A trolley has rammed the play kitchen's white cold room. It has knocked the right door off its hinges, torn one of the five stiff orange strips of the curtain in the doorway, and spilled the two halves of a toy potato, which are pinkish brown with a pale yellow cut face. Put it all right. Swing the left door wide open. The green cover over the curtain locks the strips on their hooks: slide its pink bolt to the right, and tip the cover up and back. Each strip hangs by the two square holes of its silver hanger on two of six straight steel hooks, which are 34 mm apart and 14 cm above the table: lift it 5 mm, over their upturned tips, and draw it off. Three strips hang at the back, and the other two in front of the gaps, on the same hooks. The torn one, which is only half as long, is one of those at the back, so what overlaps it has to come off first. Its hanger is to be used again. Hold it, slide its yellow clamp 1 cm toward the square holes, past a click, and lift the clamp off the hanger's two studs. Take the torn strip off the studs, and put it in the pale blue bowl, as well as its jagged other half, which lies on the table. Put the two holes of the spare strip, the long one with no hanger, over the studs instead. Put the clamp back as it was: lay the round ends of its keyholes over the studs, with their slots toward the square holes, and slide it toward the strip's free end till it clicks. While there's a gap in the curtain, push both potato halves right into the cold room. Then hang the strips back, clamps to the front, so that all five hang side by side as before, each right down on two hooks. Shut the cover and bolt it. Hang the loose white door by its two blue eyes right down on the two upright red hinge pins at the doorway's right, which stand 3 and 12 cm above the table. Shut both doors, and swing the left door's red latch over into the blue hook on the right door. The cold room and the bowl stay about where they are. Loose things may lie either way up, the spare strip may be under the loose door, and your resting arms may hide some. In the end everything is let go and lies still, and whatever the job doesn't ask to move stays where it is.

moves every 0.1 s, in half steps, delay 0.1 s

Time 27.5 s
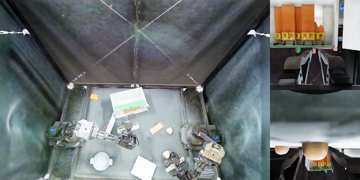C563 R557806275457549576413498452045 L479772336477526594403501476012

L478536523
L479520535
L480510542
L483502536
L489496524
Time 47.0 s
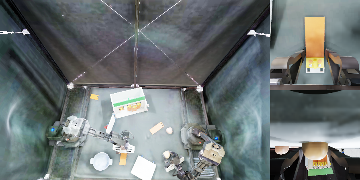C563 R557806275457549576413498452045 L478808275500599484401502512045

L499500502499498502514
hold
hold
hold
hold
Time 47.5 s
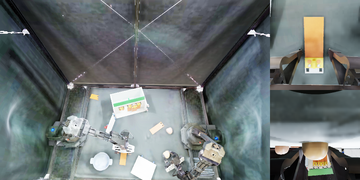C563 R557806275457549576413498452045 L477809275499599484401501511060

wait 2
L502470514509498500500
L502442529520496500500
L502440547531496499500
L500454557538496498500
L497468563544496501500
L497470563544496501500
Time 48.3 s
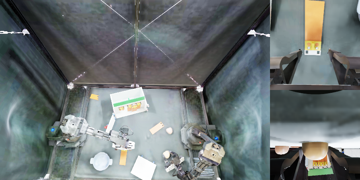C563 R557806275457549576413498452045 L477801285498600503400497505060

L499470564544496501500
L499470564546496502500
L499472564546496502500
L499474564545496503500
L499480564546496506500
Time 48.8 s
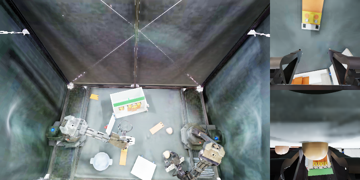C563 R557806275457549576413498452045 L477795300495594535400496498060

L499480564546496506500
L496480565547496504500
L497478563547496504500
L498478565547496504500
L499478564548496505500
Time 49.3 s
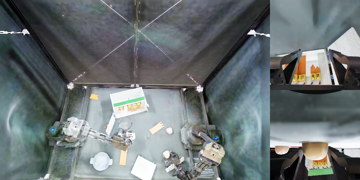C563 R557806275457549576413498452045 L476790315490577563401495490060

L498478565548494507500
L498476565546494506500
L499476568547494504500
L498474570547492504500
L498476565544492505500
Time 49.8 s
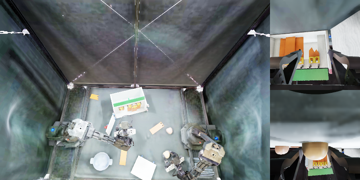C563 R557806275457549576413498452045 L476786329484552584401497483060

L498478556539494505500
L498482546533496505500
L498490528521498503500
L498492523518498504500
L499492522518500504500
